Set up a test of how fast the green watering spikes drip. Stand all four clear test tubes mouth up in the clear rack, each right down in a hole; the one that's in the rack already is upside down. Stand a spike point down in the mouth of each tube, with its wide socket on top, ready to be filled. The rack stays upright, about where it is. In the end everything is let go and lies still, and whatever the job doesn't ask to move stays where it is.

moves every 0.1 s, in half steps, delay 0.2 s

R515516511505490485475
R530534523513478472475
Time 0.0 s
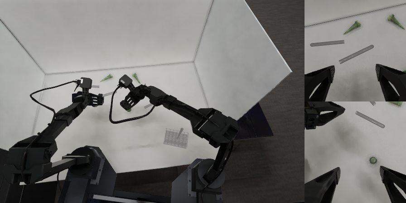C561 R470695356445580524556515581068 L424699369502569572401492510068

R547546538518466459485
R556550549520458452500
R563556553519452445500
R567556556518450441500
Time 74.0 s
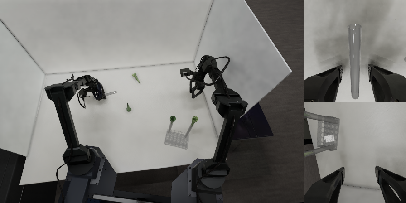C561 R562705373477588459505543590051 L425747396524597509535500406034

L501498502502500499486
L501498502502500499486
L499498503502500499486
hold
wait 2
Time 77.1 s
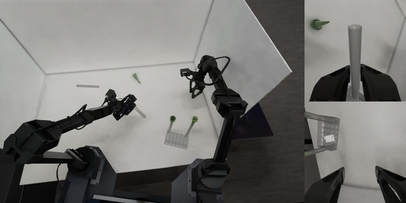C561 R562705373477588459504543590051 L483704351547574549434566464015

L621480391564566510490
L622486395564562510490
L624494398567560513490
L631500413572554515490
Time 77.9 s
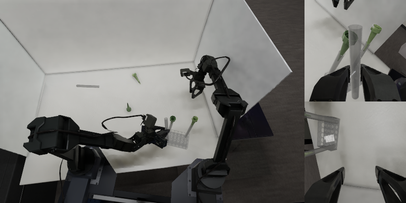C561 R562705373477588459505543590051 L526698318578541548438538569015

L608560501552516508490
L569564501532510505490
L542564497515506501490
L522540496508504499490
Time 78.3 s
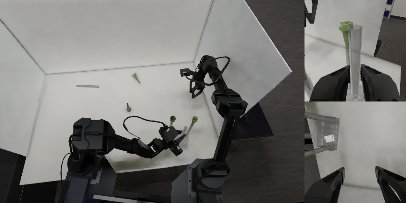C561 R562705373477588459505543590051 L546707317582529550447504585015

L517516493
L514504492
L512502493
L510500494
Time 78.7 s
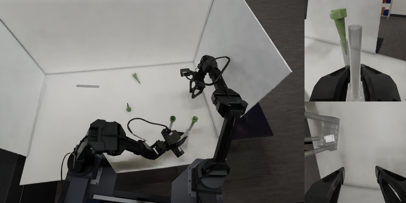C561 R562705373477588459505543590051 L548713318582527550449499586015

L512502491
L510500494
L507500495
L503502497
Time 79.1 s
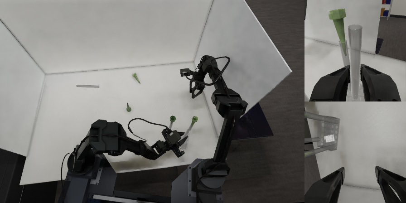C561 R562705373477588459505543590051 L549713317583527550449499586015

hold
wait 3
L500506500
L499512498
L499512498
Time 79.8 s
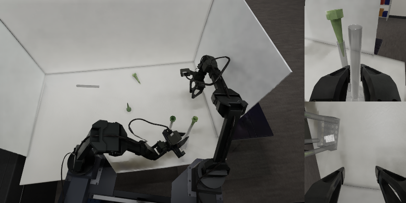C561 R562705373477588459505543590051 L550713317583526549449499586015

L501512497
L501514497
L500514500
L501512497
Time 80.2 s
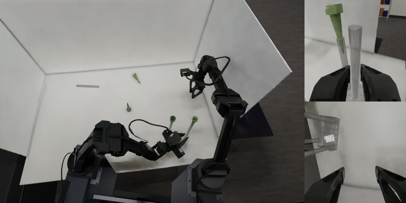C561 R562705373477588459505543590051 L550716317583526549449499586015

L499516498
L500512500
L500512500
L500514500
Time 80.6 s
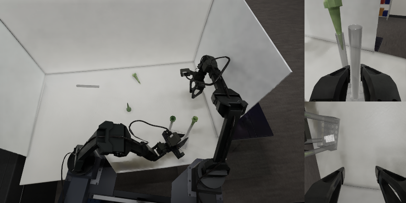C561 R562705373477588459505543590051 L550718317583526549449499586015

L500514500
L500512500
L500514500
L500512500
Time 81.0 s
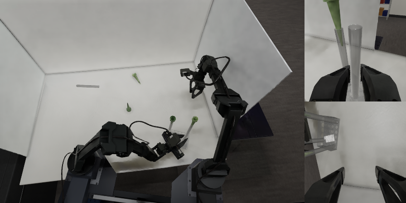C561 R562705373477588459505543590051 L550720316583526549449499586015

L500512500
L499514503
L500512500
L499512503
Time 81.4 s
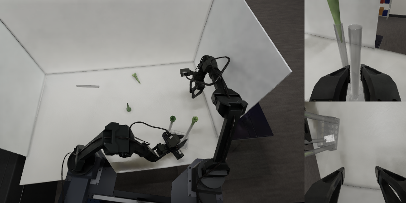C561 R562705373477588459505543590051 L550723316583526549449499586015

L500514500
L498512501
L499506503
hold
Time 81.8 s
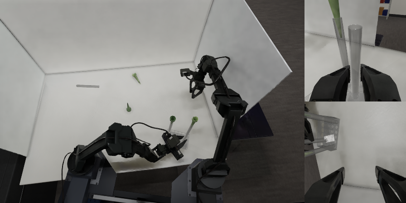C561 R562705373477588459505543590051 L550725316583526549449499586015

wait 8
L498502501499500498516
L498500501499500498516
L498500501500500500513
hold
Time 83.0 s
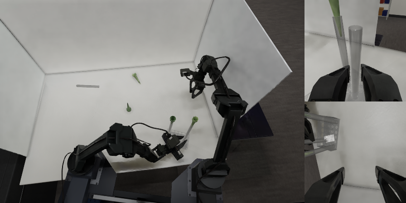C561 R562705373477588459505543590051 L550726316583526549449500586022

hold
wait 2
R511494479493510494500 L479490489
R518486459487518488500 L459478477
R528476444482524486500 L446462467
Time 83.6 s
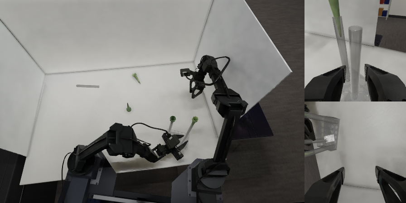C561 R562705373477588459505544590051 L550726316583526549449500586029

R533474440481526484500 L445452463
R534478444482526488500 L426460486489496500524
R530480450486524491500 L404470514477492502524
R520488469491514493500 L393480561464484507514
